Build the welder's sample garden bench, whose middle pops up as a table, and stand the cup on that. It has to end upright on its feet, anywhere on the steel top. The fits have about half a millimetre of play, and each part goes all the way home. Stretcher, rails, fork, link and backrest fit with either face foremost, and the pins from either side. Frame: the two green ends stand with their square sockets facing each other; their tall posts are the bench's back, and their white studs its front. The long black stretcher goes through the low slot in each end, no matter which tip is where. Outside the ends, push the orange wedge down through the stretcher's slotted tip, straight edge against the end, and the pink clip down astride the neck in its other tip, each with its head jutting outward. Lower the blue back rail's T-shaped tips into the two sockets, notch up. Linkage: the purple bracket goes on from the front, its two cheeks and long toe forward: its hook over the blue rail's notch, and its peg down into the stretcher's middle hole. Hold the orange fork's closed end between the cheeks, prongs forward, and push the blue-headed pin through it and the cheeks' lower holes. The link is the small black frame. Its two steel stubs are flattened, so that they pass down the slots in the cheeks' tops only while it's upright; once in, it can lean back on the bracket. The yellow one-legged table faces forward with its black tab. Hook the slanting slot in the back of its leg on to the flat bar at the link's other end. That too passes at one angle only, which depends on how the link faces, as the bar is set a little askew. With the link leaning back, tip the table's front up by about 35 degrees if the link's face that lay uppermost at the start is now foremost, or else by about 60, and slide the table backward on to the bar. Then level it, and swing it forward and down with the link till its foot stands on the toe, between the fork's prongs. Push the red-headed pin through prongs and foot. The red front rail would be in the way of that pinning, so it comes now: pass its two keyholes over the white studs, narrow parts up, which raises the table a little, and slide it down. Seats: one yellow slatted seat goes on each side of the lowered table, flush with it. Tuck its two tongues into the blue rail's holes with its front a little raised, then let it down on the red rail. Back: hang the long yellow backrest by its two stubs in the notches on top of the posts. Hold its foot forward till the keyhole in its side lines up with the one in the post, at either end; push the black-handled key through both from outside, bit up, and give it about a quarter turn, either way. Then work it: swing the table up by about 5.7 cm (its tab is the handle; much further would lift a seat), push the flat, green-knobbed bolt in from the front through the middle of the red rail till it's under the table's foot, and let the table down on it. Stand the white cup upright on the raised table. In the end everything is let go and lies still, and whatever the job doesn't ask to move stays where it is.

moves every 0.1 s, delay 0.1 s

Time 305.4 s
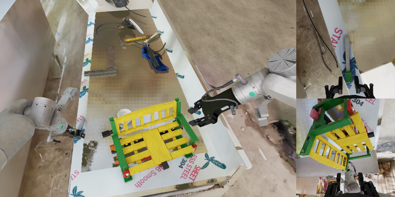C547 R531612336434574508491502400037e627567273 L424669355503595531599501488026e413583260

L500504500499500500474
L499501500500500500486
L500501500500500500487
L500501500500500500487
L500501500500500500487
L500498500
L500496500
L500492500
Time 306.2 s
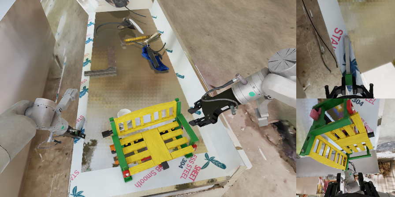C547 R531612336434574508491502400037e627567273 L424671355504595530599500488014e413584261

L500489501
L501486501
L501485501
L501489501
L500495501
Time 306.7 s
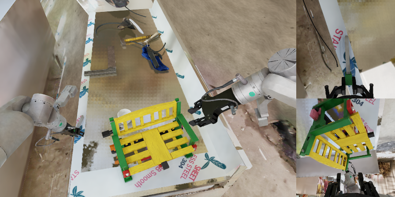C547 R531612336434574508491502400037e627567273 L424666355503595530599500488014e413582260

hold
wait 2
L505493497501502496490
L509487493503505492490
L514478489505507488490
L519471486506509485490
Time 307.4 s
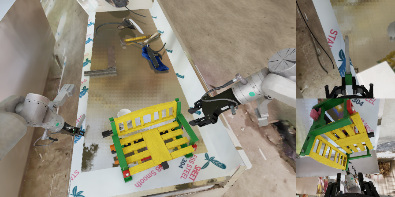C547 R531612336434574508491502400037e627567273 L427662353513594532598493483014e410582256

L526463481508512480490
L531459478509514477490
L535456474509516474490
L540455471509518471490
L541461471507517472490
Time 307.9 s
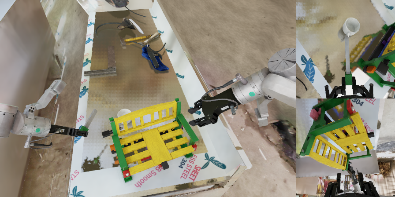C547 R531612336434574508491502400037e627567273 L441645343552578535583463459014e401583242

L540467472505515474490
L540475474502513477490
L539480476501512479490
L545483474499511478490
L550485472497510476490
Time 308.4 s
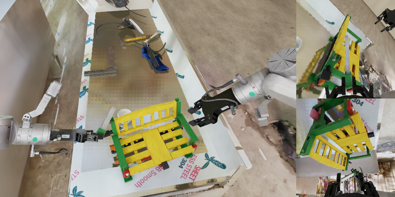C547 R531612336434574508491502400037e627567273 L465626328590538520541435436014e398588238

L555490470495509476490
L559495469493507476490
L559504468491503478490
L557511467489499479490
L548519468487494482490e496526496
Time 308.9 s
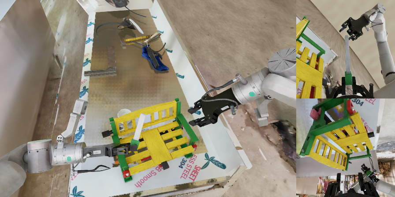C547 R531612336434574508491502400037e627567273 L494621314599496510503420440014e397596240

L541526469485490485490
R496504497499505499494 L535534467483484486490
R493507494498509498494 L531541463481480487490
R489511489497512498500 L523545463480479491490
R488513489497515497500 L517544465481480494490
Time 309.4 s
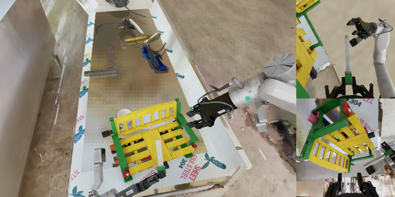C547 R529614336436576511484501401033e627567272 L511634302590478538495409458014e396608238

R488518484496517495500 L512534474485486496490
R489520481495518494500 L510526481488492498490e504527496
R486524478494519493500 L508520490490493500490e504523495
R483525478494521492500e474469502 L507517494490494500490
R483528477493524491500e462459502 L509514498492497500490
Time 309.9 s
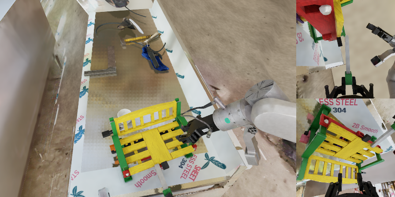C547 R522624328450582526447494416032e623564273 L516651292575487565499402482014e398622237

R486529478494526490500 L510512501493498501490
R488527480495524490500 L510509503493499501490e504512499
R490525482495522490500 L510505504493501500490e502511496
R493521486496518491500 L509502505495501500490
R495519488497515493500e467493509 L508500505496501500490
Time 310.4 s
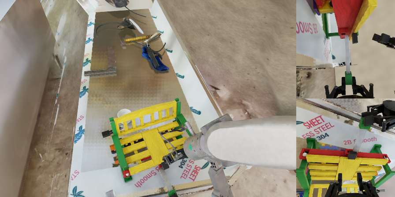C547 R516636318473591532416494446032e604548275 L521656293574496567501400494014e400627238

R496514491498512495500e476499509 L507498503497502499490
R494511490497509497500 L506497503498503499490e499506492
R496506496499505498500 L503498502e499506491
R498502500 L498501502
L499502501
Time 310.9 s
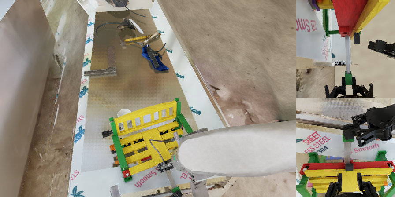C547 R514642313487594532407500464032e592545278 L524656294576499565500400499014e401629237

hold
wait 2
R499505502
R498511504
R498514504
R499515504
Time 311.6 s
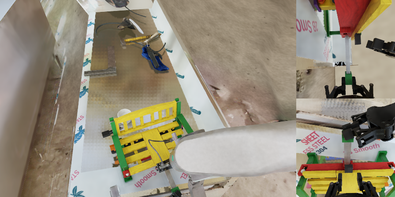C547 R513645314487594532407500464032e590546279 L523656294576499565500400499014e401629237

R499509503
R500507502
R499508503
R500506502
R500506502
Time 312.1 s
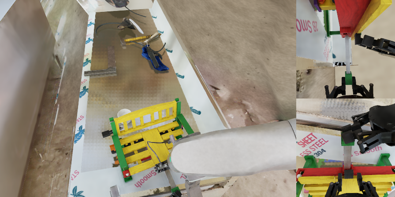C547 R512649315487594532407500464032e588548281 L523656294576499565500400499014e401629237

R500506503
R500506502
R500506502
R500507503
R500507502e501507507
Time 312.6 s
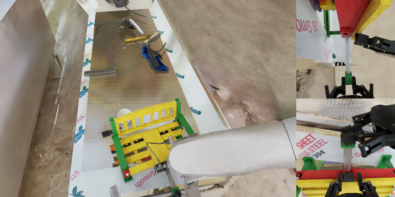C547 R512651316487594532407500464032e587549283 L523656294576499565500400499014e401629237

R500504501500500500468e502506505
R500501500499500500468
R500499501500500500481
R500500501500500500481
R500500501500500500481
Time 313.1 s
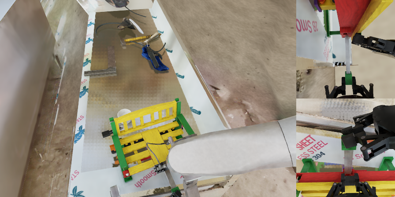C547 R512653317488594531407500464020e587550284 L523656294576499565500400499014e401629237

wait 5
R500497499
R501494497
R501492496
R501491496
R501491497
R501491498
R500491498
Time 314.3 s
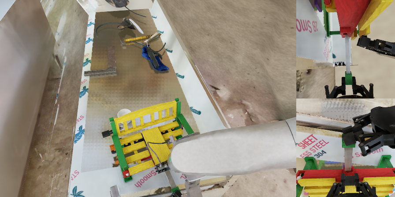C547 R513650315488594531407500464020e589549283 L523656294576499565500400499014e401629237

R500491498
R500491499
R500492500
R499491500
R499491501
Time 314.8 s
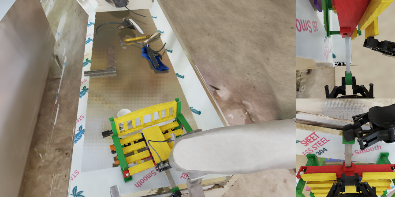C547 R513646315488594531407500464020e590548281 L523656294576499565500400499014e401629237

R499491502
R499492502
R498491502
R498491503
R498492503
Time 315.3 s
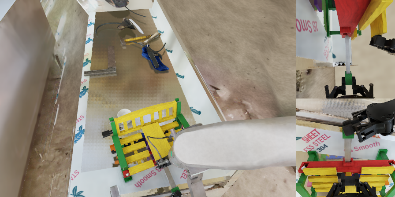C547 R513642316488594531407500464020e591547280 L523656294576499565500400499014e401629237

R498492504
R498492504
R498492504
R499495503
R499498501
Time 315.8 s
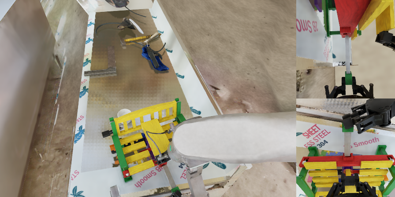C547 R512639317488594531407500464020e591546279 L523656294576499565500400499014e401629237

hold
hold
L499501500499499500490
L499502499
hold
Le500504495
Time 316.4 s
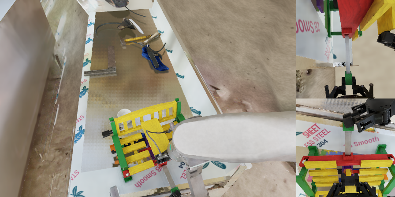C547 R512639317488594531407500464020e591546279 L523657295575500566500400500014e401629237

Le500504495
hold
hold
hold
hold
L499500502
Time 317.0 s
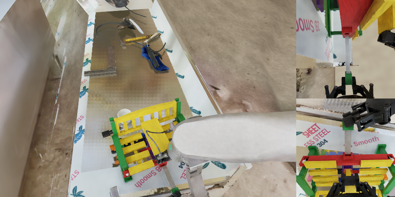C547 R512639317488594531407500464020e591546279 L523657294575500566500400500014e401630236

L499500503
L498500504
L498500505e499505492
L497500506e500507490
L497502506
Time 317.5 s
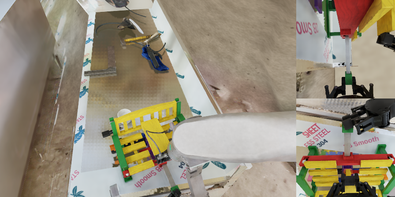C547 R512639317488594531407500464020e591546279 L523656295576500565500400500014e400631235

L497502506
L497501506
L497500507
L496500510e500505493
L495500511e500506492
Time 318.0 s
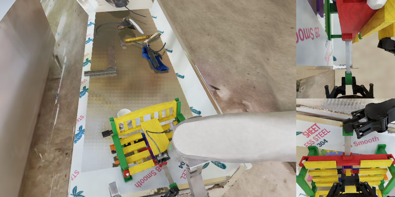C547 R512639317488594531407500464020e591546279 L522656298576500565500400500014e400631233

L495501511
L495501511
L495500511
L495500512
L495500513e501506495
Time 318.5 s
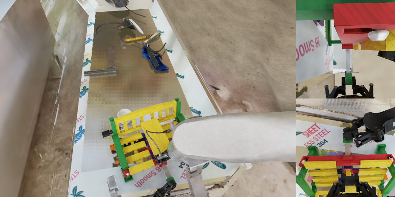C547 R512639317488594531407500464020e591546279 L520657302576500565500400500014e400632232

L495500513e502508493
L494500512
L495500512
L495500513
L497500509
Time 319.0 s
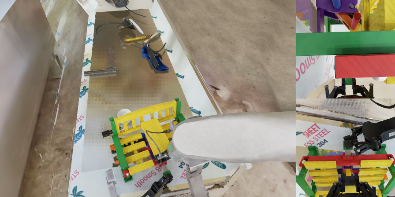C547 R512639317488594531407500464020e591546279 L518657308575500566500400500014e400634230

L497500507e502507495
L497500508e503509493
L496500508
L497500508
L497500508
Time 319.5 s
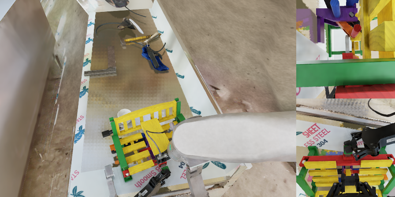C547 R512639317488594531407500464020e591546279 L516657312575500566500400500014e401635229

L497500509
L498500506e503508495
L499500504e503508494
hold
hold
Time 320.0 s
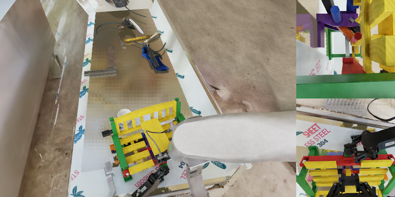C547 R512638317488594532407500464020e591546279 L516657314576500566500400500014e402637228

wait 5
R501502499502500501490
R501505498503500501490
R502506496
R501504498
R501501499
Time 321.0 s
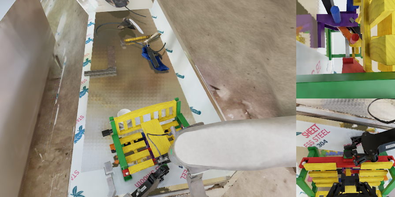C547 R512640317487593534407500464020e591546279 L516657314575500566500400500014e402637228

hold
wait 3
R501501499500500500520 L500500499500499500520
R501501499501500500520 L500500499500499500520
R501501500501500500517 L500500499500500500516
hold
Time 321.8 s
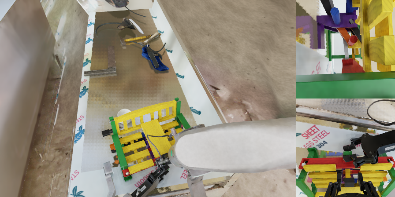C547 R512640316487593534407500464037e591546279 L515657315575500567500400500031e402637228

hold
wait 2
R500494499 L493500494
R500488497 L487501489
R501481495 L480502484
R502476495499500501500 L477501480
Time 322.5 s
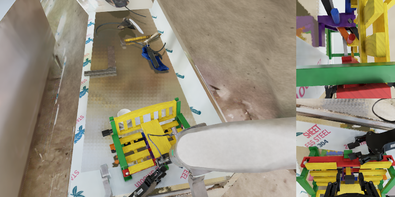C547 R513638315487593534407500464039e593545277 L512656312575499566500400499032e400634225

R504470506498500505500 L480489479504502499500
R505466516498500508500 L486478479508504498500
R507464525498501511500e534517501 L501462487515506497538
R509464530497500513500e533520504 L514450493520508497538
R510468530496501512500 L520442493523510496525
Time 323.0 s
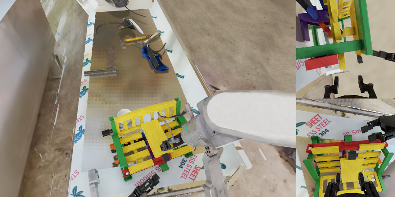C547 R515622321477592531408489463039e603547275 L507645303579487560496401483054e396626218

R509471529497502511500 L520439491525510496507e506511514
R507476523498501509500 L518439488529511497500e506511517
R508480520498501507500 L517438486531512498500
R506484516499500506500 L514444486533511500500
R504487513499500505500 L511448485535511502500
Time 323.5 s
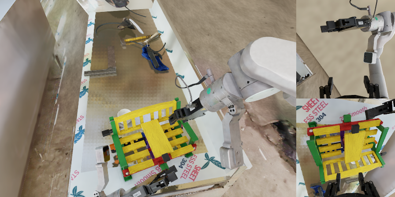C547 R520610333463589527410473465039e611553275 L517615295588461528484422440069e398630227

R501493506 L507458491534510506500
R499497502 L504464497534509509500
L497470511534506513500
L493473523533503516500
L486474539528497517500
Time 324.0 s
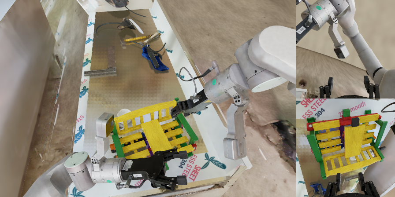C547 R521607336460588526411470465039e612554275 L519598293596473489480466408069e402626243

L481474548524493517500
L476476552518490516500
L474477553514488514500
L470482556510486513500
L467486557507484513500
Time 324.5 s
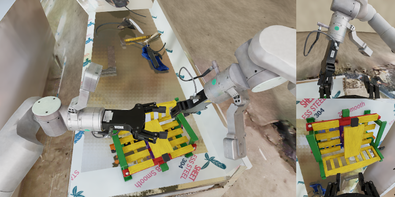C547 R521607336460588526411470465039e612554275 L508589317600506500500497400069e405612254

L464493558503482512500
L463498556501482511500
L463511554498482511500
L464519553496481511500
L466531548494482511500
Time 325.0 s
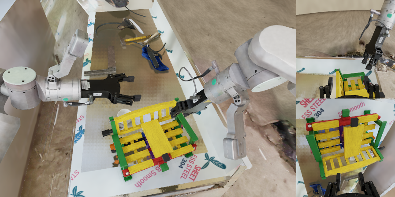C547 R521607336460588526411470465039e612554275 L489590346591528531531502405069e406602257

L469538543494483510500
L472547537493485510500
L475554531492487510500
L479560525491488511500
L481563520491489511500
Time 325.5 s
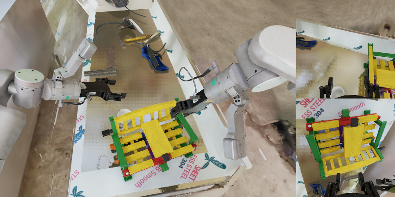C547 R521607336460588526411470465039e612554275 L474613366572549550557500418069e409602260

L486561514492491509500
L488560510493493508500
L493555505495496506500
L496549502497497504500
L498542500
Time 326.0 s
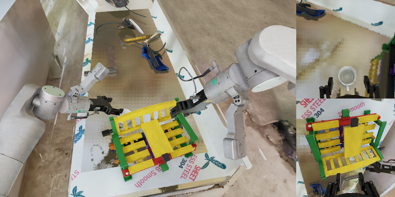C547 R521607336460588526411470465039e612554275 L467642372557564552567501426069e410607262

L501536499
L500528499
L500522499
L499512500
L499505500
